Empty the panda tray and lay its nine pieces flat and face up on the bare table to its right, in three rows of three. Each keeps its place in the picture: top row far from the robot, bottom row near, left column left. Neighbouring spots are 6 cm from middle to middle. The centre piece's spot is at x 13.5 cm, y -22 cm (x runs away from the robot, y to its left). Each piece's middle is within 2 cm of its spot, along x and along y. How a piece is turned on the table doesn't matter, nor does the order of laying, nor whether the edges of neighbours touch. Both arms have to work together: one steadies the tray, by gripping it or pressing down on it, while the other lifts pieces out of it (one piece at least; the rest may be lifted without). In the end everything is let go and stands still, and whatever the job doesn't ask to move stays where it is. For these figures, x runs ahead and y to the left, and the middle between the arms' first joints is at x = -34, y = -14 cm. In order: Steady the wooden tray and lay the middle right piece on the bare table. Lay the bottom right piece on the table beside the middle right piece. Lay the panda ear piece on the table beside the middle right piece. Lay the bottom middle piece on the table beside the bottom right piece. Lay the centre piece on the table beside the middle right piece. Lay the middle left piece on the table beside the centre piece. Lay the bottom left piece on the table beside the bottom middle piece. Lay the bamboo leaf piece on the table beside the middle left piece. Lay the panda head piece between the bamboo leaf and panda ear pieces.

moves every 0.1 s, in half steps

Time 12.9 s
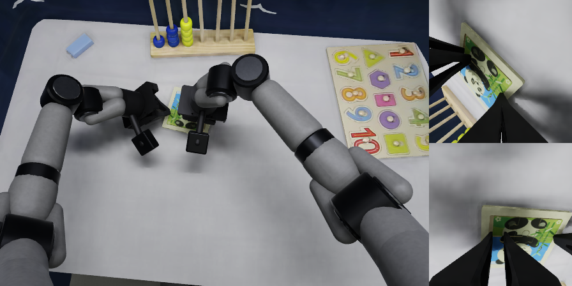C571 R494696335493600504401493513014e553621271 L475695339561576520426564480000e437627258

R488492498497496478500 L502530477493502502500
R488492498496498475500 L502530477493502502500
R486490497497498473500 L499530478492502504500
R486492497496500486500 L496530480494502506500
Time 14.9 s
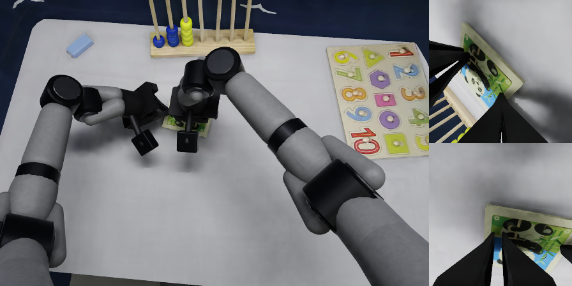C571 R495695334513599501402512512009e544615273 L475695339562576520426565480000e437627258

R499498496 L498530480494502504500
Re503486503 L502530477492502504500
R500494500e502482505 L497530478492500504500
R497490501 L496530480494500506500
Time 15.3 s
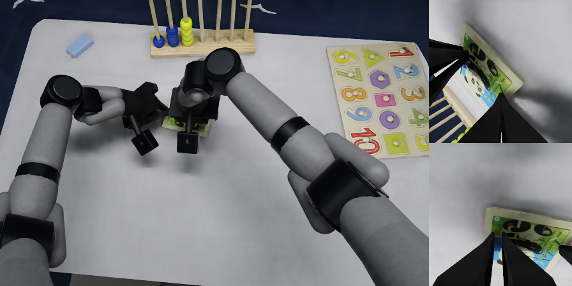C571 R495695334512599501401512512009e545614274 L475695339561576520426565480000e437627258

R499486502 L497530478494502504500
R502482501 L502528477492502504500
R516478501499496502500 L502528477493502502500
R535478502 L499530478492500504500
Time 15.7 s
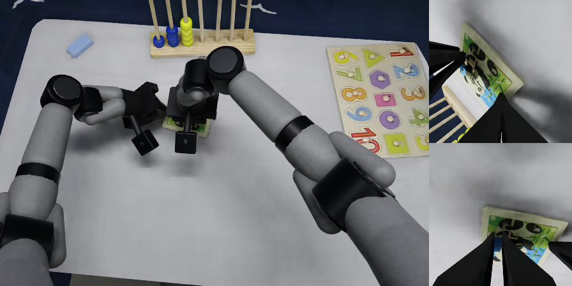C571 R494692333509600500401508511009e549614273 L475695339561576520426565480000e437627258

R584486502500494500500 L496530480494500504500
R611494498500492500500e597484496 L497530478494502504500
R645498498499490502500e612478488 L500530477492502504500
R657494500501488504500 L499530478492502504500
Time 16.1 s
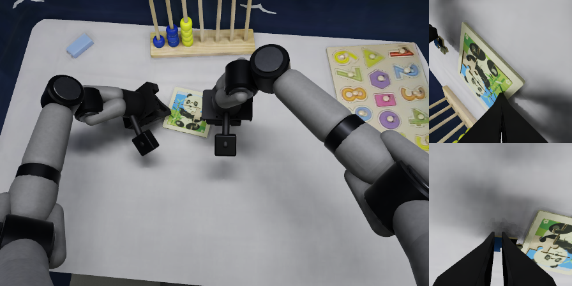C571 R514691331506600500400506503009e565613272 L475695339562576520426565480000e437627258

R664494498501488504500 L496530480492502504500
R662494497501488504500 L495530479494500504500
R642496499501490504500 L495530479494500506500
R625500499501492503500 L499530478494502504500
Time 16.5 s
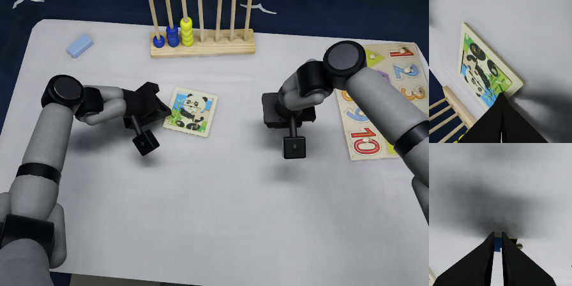C571 R543691330502600499400502495009e582610267 L476695339562576520426565480000e437627258

R585506498501492503500 L497530478492502504500
R558510497501494503500 L497530478492502504500
R528512499 L494530481494500506500
R512510502 L494530481494500506500
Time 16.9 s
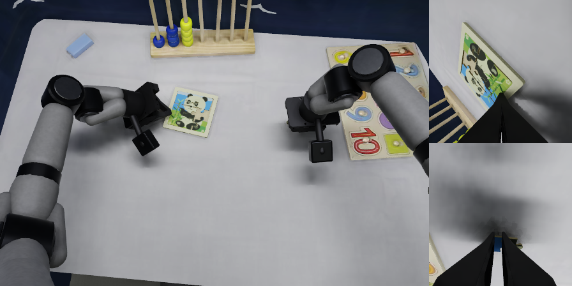C571 R552694329500600500400500492009e586611264 L476695339562576520427565480000e438627258

R508508503 L496528480494502504500
R505506504 L497530478492502504500
R502500505 L497530478492500504500
R499496504 L494530481494500506500
